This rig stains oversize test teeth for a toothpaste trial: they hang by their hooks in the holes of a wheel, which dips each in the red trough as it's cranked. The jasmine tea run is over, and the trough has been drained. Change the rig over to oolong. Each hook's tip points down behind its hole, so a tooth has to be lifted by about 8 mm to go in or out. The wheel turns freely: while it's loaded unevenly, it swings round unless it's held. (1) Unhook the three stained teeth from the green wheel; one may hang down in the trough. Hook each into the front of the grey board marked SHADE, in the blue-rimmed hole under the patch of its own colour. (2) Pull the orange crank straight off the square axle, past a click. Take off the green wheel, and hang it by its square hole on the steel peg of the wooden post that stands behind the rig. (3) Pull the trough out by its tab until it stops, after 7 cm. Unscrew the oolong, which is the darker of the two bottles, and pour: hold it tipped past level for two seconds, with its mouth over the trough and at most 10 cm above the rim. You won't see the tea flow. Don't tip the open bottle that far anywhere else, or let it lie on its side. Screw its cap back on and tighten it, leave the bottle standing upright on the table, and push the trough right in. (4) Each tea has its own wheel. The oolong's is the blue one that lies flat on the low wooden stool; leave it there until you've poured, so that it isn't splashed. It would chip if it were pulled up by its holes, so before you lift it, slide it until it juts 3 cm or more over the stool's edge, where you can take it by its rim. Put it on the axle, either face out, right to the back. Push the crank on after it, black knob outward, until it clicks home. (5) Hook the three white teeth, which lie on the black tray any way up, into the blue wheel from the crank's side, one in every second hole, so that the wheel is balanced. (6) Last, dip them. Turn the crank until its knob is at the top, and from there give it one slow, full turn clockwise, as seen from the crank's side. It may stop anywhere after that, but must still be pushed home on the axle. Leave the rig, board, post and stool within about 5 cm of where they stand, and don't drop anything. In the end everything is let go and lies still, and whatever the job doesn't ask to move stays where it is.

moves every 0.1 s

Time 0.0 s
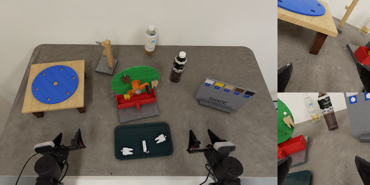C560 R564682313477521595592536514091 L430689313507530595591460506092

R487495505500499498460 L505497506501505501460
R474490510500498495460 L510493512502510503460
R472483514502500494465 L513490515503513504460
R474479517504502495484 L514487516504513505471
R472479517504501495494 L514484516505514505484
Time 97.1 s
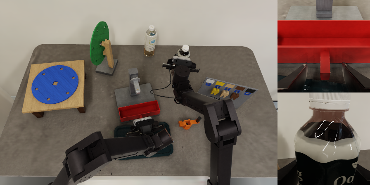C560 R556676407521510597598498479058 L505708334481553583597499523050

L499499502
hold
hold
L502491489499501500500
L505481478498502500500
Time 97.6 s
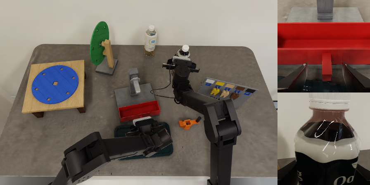C560 R555676407521510597598498479058 L505706333481553583597500523050

L505484481
L504479488494505498500
L501472493489509497500
L502475495490509497500
L503477493489511498500
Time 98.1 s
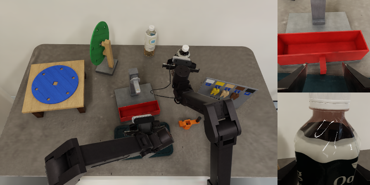C560 R555676407521510597598498479058 L506693328491561579599497513050

L504475491486513498500
L506476493489511497500
L505476494489511497500
L505475492487513498500
L505476493489511497500
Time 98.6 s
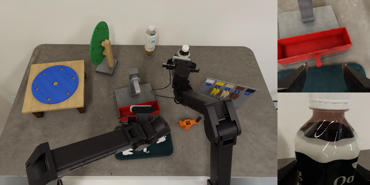C560 R555676407521510597598498479058 L508680326506574567600493498050

R494499486499496497490 L504479493491510498500
R488498472499492495490 L504482492490511499500
R483496465499490494490 L505476492489511497500
R487492476501493496490 L504482494492508497500
R489492475500493495490 L504483493492509498500
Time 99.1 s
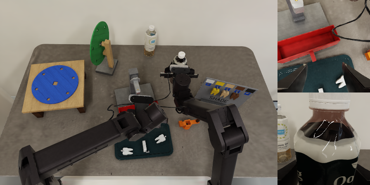C560 R550676395510511599599492491058 L509670324517581556598489486050

R490495469499492494490 L504480492490510498500
R488496464499491493490 L505474492489511496500
R490496476500493495490 L503485493492508498500
R490496476500493495490 L504486492492509498500
R490496470500493494490 L504481492490510497500
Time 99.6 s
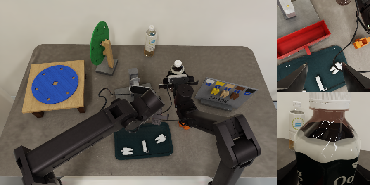C560 R545675381499513599599484503058 L510659322526587543595483475050

R488496464500491493490 L505475491489511496500
R490496476500493495490 L503484493492508498500
R490497476500493495490 L503491492493507499500
R489498469500493494490 L503491493494507499500
R486499464500491493490 L504488493494507498500
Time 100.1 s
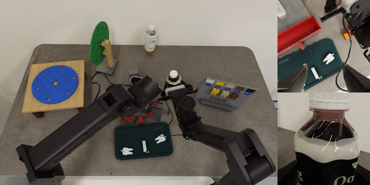C560 R539673367487514598596476516058 L511651321533589531592478468050

R490499476501494495490 L503492495495505498500
R489500476501494495490 L503493495495505498500
R487500470502493494490 L504490495494506498500
R484499465502491493490 L504487494494506497500
R490498478502494495490 L502492493495505498500
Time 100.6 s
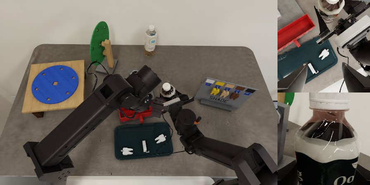C560 R532673353475513596590468528058 L511646320536590523589473464050

R490499478503494495490 L502498494496503499500
R487501472503493494490 L503500496498502499500
R483501468503491494490 L503501498
R489500478503494495490 L503500498
R492500483503496496490 L504499498
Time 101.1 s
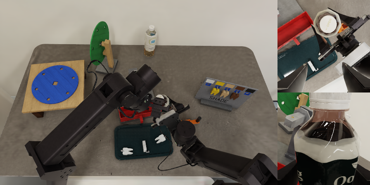C560 R525673342464512593584460537058 L511646319536591521589473463050

R493500483503496496490 L503499498
R493500483503496496490 L502499499
R495500487503497497490
R497500490502498497490
R498500492
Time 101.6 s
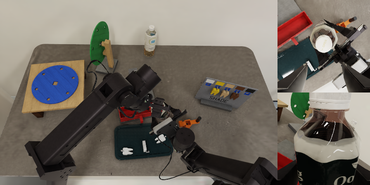C560 R521673335458510590580456542058 L512646319537590521588472462050

R498501492501500498490
R499503492501499497490
R499502493
R499500493501499498490
R500500495
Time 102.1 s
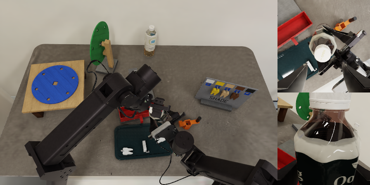C560 R519673332456510589578454543058 L512646319538590521588472462050

R502501498
R502503499
R502503499
R502503499
R502502500
hold
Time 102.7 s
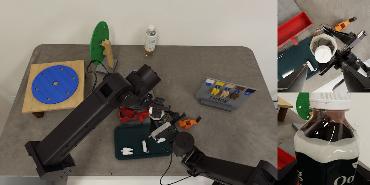C560 R519673332457510589577453543058 L512646319538590521588472462050

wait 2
L502507503
L504513505
L506514506
L505511506
L503505504
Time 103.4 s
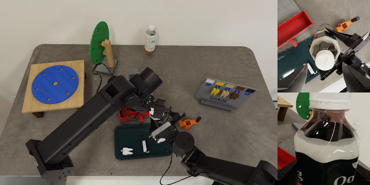C560 R519673332457511590577453543058 L514651321537591520588472462050

L503503503
L503504502
L504507501
L504507501
L504506502
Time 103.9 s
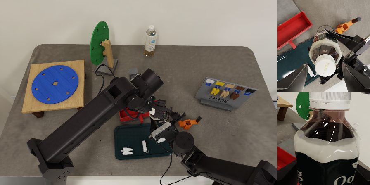C560 R519673332457511590577453543058 L515654322537590520588472462050

L503504501
L502502500
hold
hold
hold
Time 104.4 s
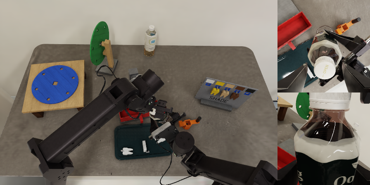C560 R519673332457511590577453543058 L515655322538590521588472462050

L500500500500500500470
L500500500500500500470
L500500500500500500483
L501500500500500500489
L501500500500501500489
L500500500500501500489
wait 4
L500500500491480495490
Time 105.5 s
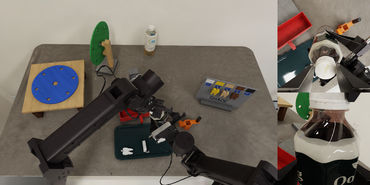C560 R519673332457510590577453543058 L515655322537590521589471465032

L500500500482460490490
L501500500477447487490
L501500500475443486490
L501500500476442486490
L501500500476443486490
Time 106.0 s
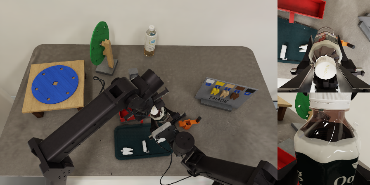C560 R520673332458510590578453542058 L515655322537591520577458549032

L500500500476443486490
L500500500476443486490
L500499500476443485490
R498500499 L501500500476443486490
R498499499 L501501501476443486490
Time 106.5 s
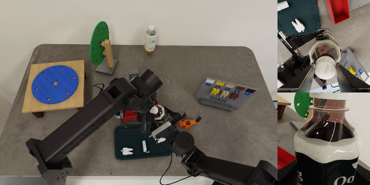C560 R520674332459511590578453542058 L515654322537591520499479598032

R497498499 L502502501476443486490
R499501500 L500499501485463491490
R500503500 L498496501493483496490
R502504501 L497494501498494499490
R504507501 L497493500
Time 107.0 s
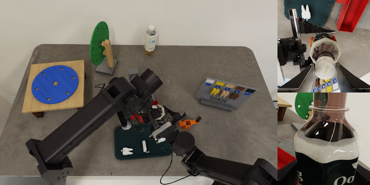C560 R520674332456510589577453543058 L515652321538590520459497591032

R504508501 L496494500
R506506503 L494496498
R507503504501503501490 L494499498
R507501503501503501490 L495502499
R506499502501503501490 L496503500
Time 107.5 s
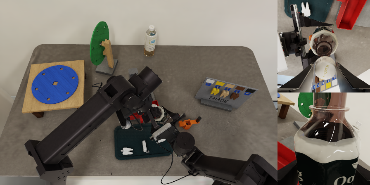C560 R520677332455510589576452544058 L515650321539590521459497591032

R505499502500503501490 L496503500
R505500503500503501490 L496503499
R505501502500503500490 L496503499
R504500502 L497503499
R504500502 L498502500
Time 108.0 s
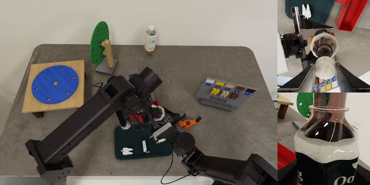C560 R521677333456510589577452543058 L514650321538590520458497591032

R503500501
hold
hold
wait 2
R507501513500504496490
R514503527500507492490
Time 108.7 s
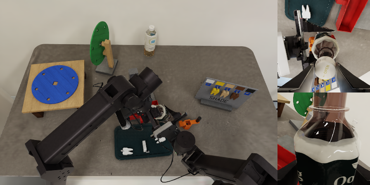C560 R522677334458510590577452541058 L514651321537591520458497591032

R514504528500507491490
R513506526501507490490
R511508527501508490490
R508505520501506493490
R507503518502508494490
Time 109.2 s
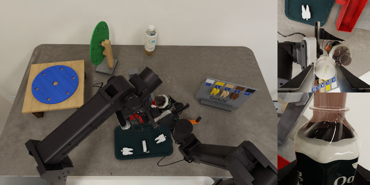C560 R529680348474514595575440529058 L514651321537591520458497591032

R506504518503509493490
R506505518503509493490
R505503513503506495490
R504502511502505496490
R504501510502505497490
